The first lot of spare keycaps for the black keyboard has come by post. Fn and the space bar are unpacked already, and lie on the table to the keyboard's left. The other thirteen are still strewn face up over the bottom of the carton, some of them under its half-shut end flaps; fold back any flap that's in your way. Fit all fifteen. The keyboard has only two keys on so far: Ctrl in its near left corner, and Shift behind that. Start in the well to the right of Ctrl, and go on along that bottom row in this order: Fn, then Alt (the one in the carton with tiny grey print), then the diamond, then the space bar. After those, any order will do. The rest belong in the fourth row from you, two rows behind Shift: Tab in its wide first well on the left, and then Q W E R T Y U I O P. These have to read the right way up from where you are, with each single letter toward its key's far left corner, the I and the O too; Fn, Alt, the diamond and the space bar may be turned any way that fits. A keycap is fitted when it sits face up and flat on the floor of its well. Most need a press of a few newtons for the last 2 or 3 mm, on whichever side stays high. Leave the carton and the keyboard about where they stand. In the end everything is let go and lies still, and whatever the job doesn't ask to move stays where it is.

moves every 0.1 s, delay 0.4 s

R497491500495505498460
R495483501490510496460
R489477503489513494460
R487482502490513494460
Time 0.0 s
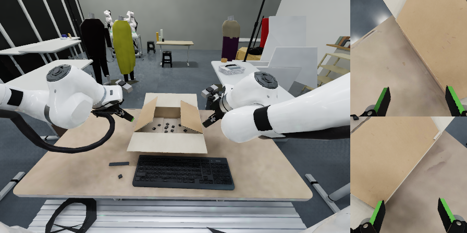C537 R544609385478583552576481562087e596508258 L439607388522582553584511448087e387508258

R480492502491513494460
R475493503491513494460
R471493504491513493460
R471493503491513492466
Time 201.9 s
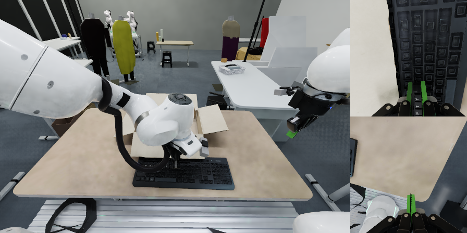C537 R612594344500600500594500534000e598517226 L501636339500600505499505400014e413513283

hold
hold
L500501500
L500502500
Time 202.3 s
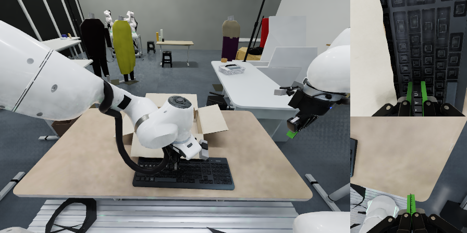C537 R612594344500600500594500534000e598517226 L502638338500600505497505400014e413513284

L500504500
L500505500
L501505501
L501505501
L500504501
L500502501
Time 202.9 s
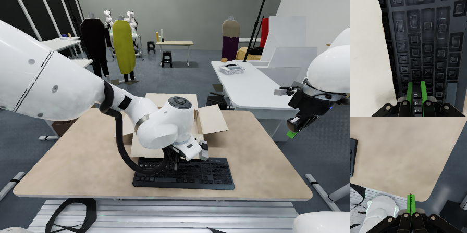C537 R612594344500600500594500534000e598517226 L501639338500600506497506400014e413513284

hold
hold
L500499500500500500514
L500498500500500500508
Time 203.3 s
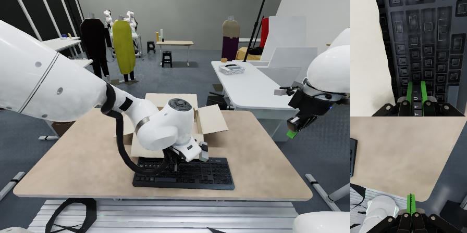C537 R612594344500600500594500534000e598517226 L502640338500600506497506400014e414514285

L500495500500500500508
L500493500
L500494499
L500498499
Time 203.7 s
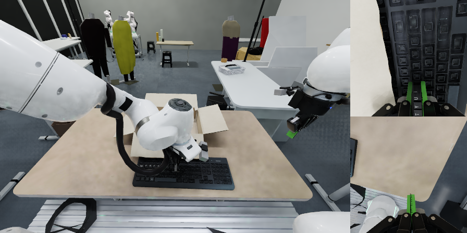C537 R612594344500600500594500534000e598517226 L502640338500600506497506400018e414514285

hold
hold
hold
L500501499499500500478
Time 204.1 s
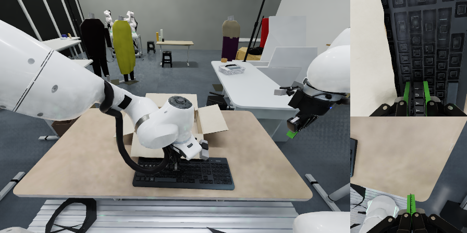C537 R612594344500600500594500534000e598517226 L502638339500600506497506400022e413513284

L499501499499500500478
L499503500500500500481
L500505500500500500492
L501507500
L501507501
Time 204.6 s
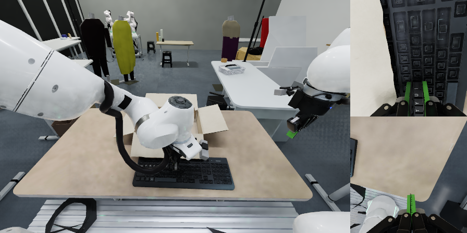C537 R612594344500600500594500534000e598517226 L502638338500600505497505400014e413513284

L500503501
L500503501
L500503501
L500503501
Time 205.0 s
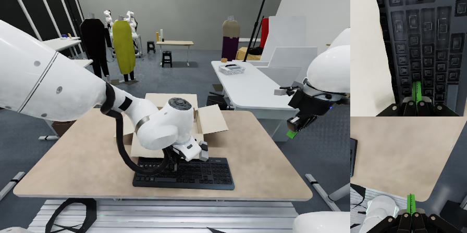C537 R612594344500600500594500534000e598517226 L502640338500600505497505400000e414514285

L500503501
L500503501
L500503501
L500503501
L499481509500495500525
L499460517500491500525
L497453527500487500522
L497466530499483499512
L498479535498482499500
L498477536498482500500
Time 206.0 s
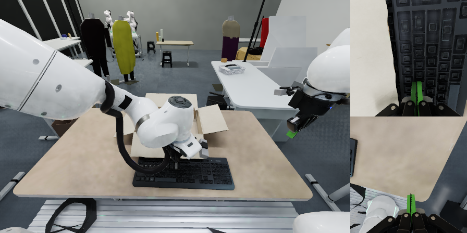C537 R612594344500600500594500534000e598517226 L502636341500600505502505400008e413513285

L499472534499482500500
L499474533499482500500
L498484535499483500500
L498490535499484500500
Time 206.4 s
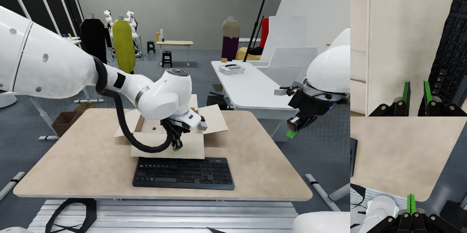C537 R612594344500600500594500534000e598517226 L500621354501600504527504404025e411513285

L500496525499489500500
L499499525499489500500
L499501529499486500500
L499502529500489500500
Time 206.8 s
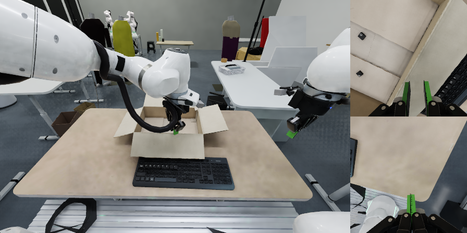C537 R612594344500600500594500534000e598517226 L500612369500600503551503414025e413515291

L500507527499489500500
L500511526499486500500
L498511525499488500500
L499514525500489500500
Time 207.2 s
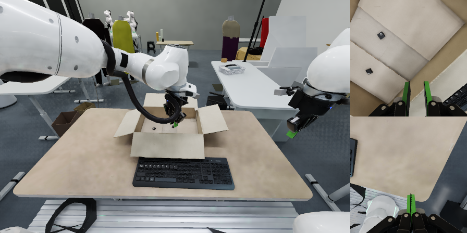C537 R612594344500600500594500534000e598517226 L499612381500600502566502425025e417519298

L500514524500487500500
L500515524500488500500
L500518525499488500500
L500516525500487500500
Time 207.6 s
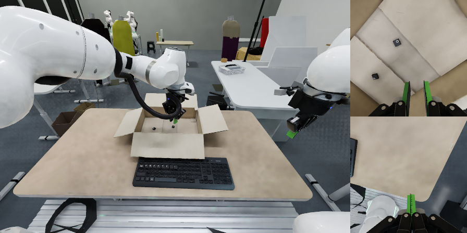C537 R612594344500600500594500534000e598517226 L498617392500600501579501438025e420525305

L499516524500489500500
L500517515500493500500
L501516507500497500500
L501515504500498500500
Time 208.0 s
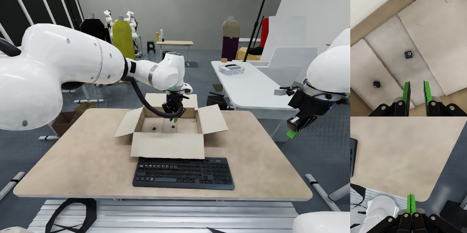C537 R612594344500600500594500534000e598517226 L498624402500600500589500455025e424531312

L500513505
L500509504500498500500
L501507503
L501507503
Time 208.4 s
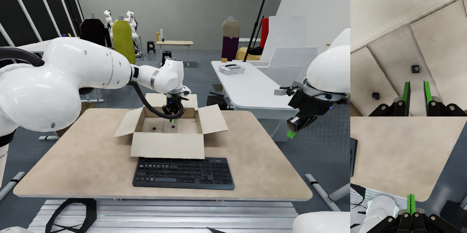C537 R612594344500600500594500534000e598517226 L498631407500600500593500463025e426536316

L501507504501499500500
L500507503
L500506503500498500500
L500504502
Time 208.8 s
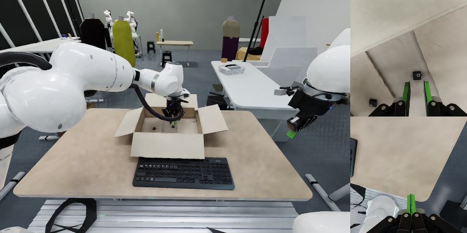C537 R612594344500600500594500534000e598517226 L498635408500600499594500465025e427538318

L501501502
hold
hold
hold
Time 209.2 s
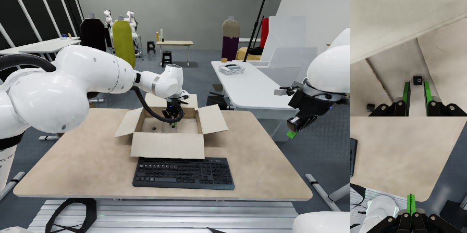C537 R612594344500600500594500534000e598517226 L498638409500600499594500467025e428539319

hold
L500503500
L500506500
L500508499
L501508500
L501507500
L501506501
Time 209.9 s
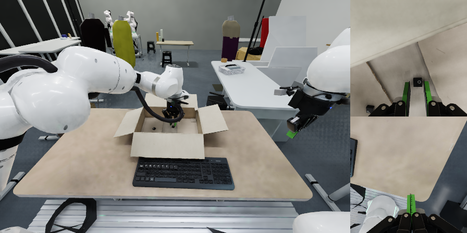C537 R612594344500600500594500534000e598517226 L498639409500600499594500467025e428540319

L500503500
L500501500
hold
hold
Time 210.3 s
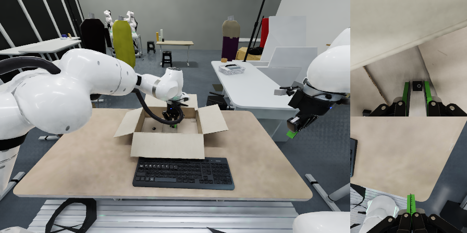C537 R612594344500600500594500534000e598517226 L498642409499600499594500467025e428541320

L500500500501500500475
L500500500501500500475
L500500500500500500478
L499500501500500500486
L500500501500501500486
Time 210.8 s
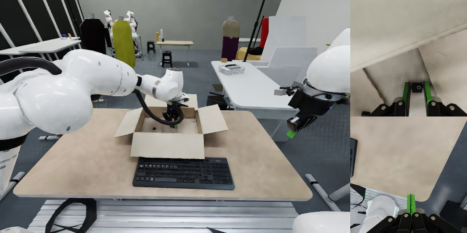C537 R612594344500600500594500534000e598517226 L498642409500600499594500467024e428541320

L500500500500501500486
L501477498500499500490
L501454497500497500490
L501449487500491500490
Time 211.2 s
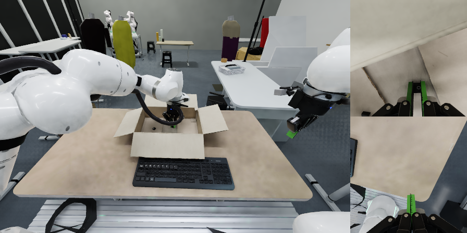C537 R612594344500600500594500534000e598517226 L498642409500600500594500467014e428540319

L502466478500485500490
L503486474500483500490
L503487476501482500490
L501484477501482500490
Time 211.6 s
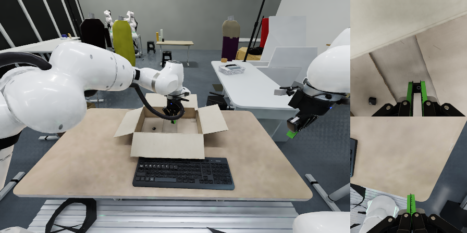C537 R612594344500600500594500534000e598517226 L498630408500600500596500471014e427537317

L502485476501483499490
L503486476501483499490
L502485477501482500490
L502486476500482500490
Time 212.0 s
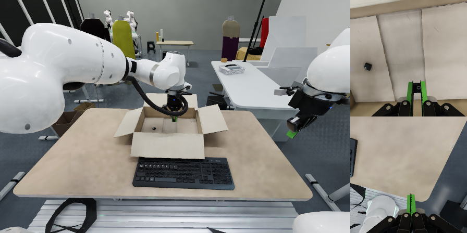C537 R612594344500600500594500534000e598517226 L499621399500600501600500497014e425529309

L502488475500483500490
L502493473501483500490
L502497472501483500490
L503500472501483499490
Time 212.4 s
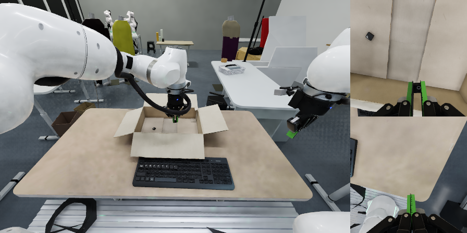C537 R612594344500600500594500534000e598517226 L501614389500600502597500524014e422523301

L502501473501482499490
L502502473501482499490
L503504472501483500490
L503509475501483500490
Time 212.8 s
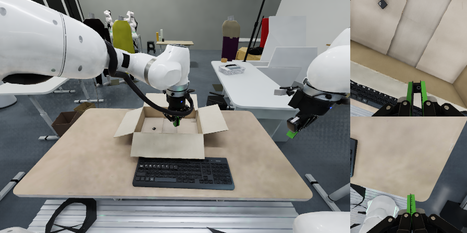C537 R612594344500600500594500534000e598517226 L502611377500600502587499549014e418518294

L502513476501482499490
L502516477502482499490
L502516477502483499490
L503516477501483499490
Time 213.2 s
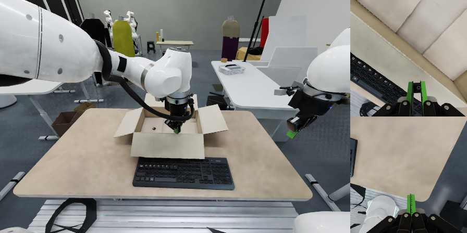C537 R612594344500600500594500534000e598517226 L503612366500600502571499571014e415515288

L502516477501483499490
L502516477501483499490
L503516476501483499490
L503516477501482499490
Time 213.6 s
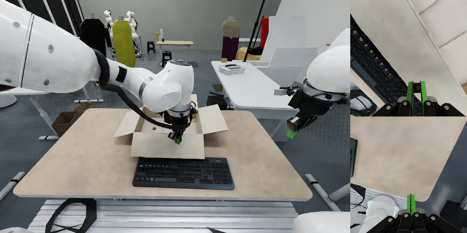C537 R612594344500600500594500534000e598517226 L504619356500600504549497587014e413513285

L502515479501483500490
L501509487501491500490
L500510494501496500490
L499513498501496499490
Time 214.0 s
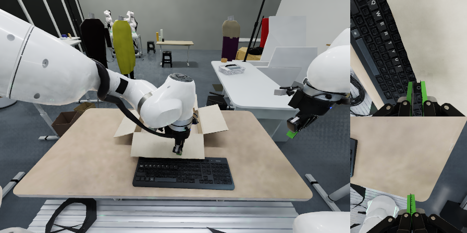C537 R612594344500600500594500534000e598517226 L506626346500600504523496597014e413513282

L500515496501497499490
L502512496501498500490
L501508497500498500490
L501507498
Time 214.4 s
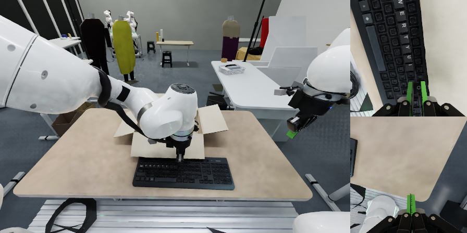C537 R612594344500600500594500534000e598517226 L506630341500600505509495599014e413513281

L500508498500498499490
L500508497
L501508497500499500490
L501505498
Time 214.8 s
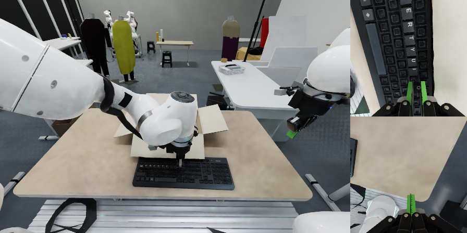C537 R612594344500600500594500534000e598517226 L506635339500600505506495600014e415513282

L501502500
hold
hold
hold
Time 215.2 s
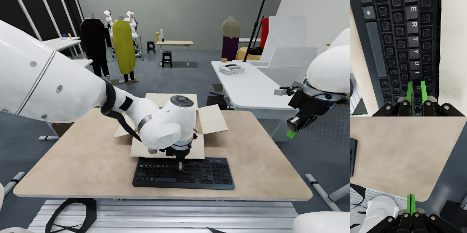C537 R612594344500600500594500534000e598517226 L506638338500600505503495600014e415514282

hold
L500502500
L501503500
L501504500
L500504500
L500504501
L500505501
L500503501
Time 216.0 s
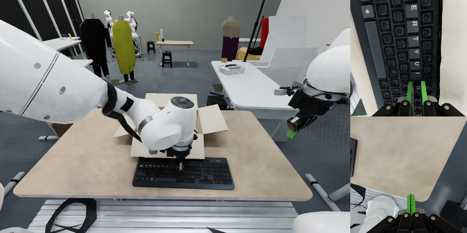C537 R612594344500600500594500534000e598517226 L506639338500600505504495600014e416514283

hold
hold
hold
L500499500501499500514
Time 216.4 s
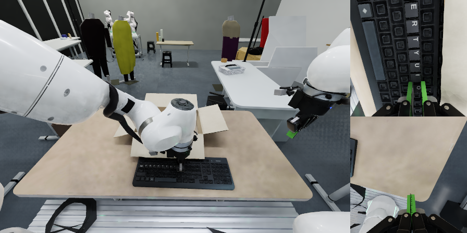C537 R612594344500600500594500534000e598517226 L506640338500600505504495600014e417514283

L500497500501499500508
L500494500500500500508
L499493499
L499496499
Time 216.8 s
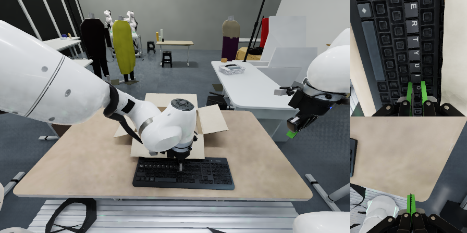C537 R612594344500600500594500534000e598517226 L506640338500600505503495600014e417514283

hold
hold
hold
hold
